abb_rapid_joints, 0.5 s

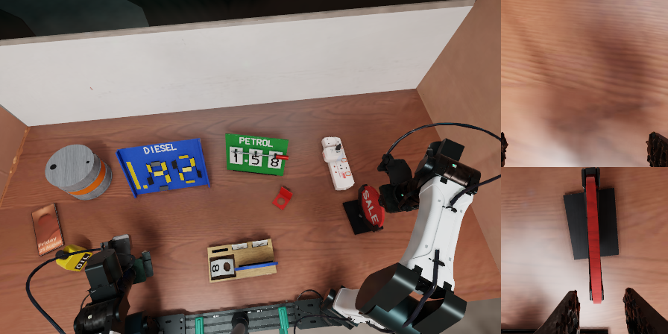R joints -38 90 84 -77 -6 -41, 245 -422 194, 16 1 -99, 5 -100 0, 30. L joints 8 33 19 -39 -5 4, 192 302 81, 58 19 -79, 15 -98 -12, 85. Camera 49 -50 878, 45 -3 -89, -10 -99 -2
T_ROB_R: MoveAbsJ [-37.9,89.9,84.1,-77.4,-6.3,-40.8], vmax, fine, tool0;
T_ROB_R: g_MoveTo 29.7;
T_ROB_L: MoveAbsJ [7.8,32.5,18.6,-38.5,-4.8,4.0], vmax, fine, tool0;
T_ROB_L: g_MoveTo 84.9;

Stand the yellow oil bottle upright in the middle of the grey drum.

T_ROB_R: g_MoveTo 30.0;
T_ROB_L: MoveAbsJ [20.0,34.9,16.9,-29.7,-13.4,-8.4], vmax, fine, tool0;
T_ROB_L: g_MoveTo 94.4;
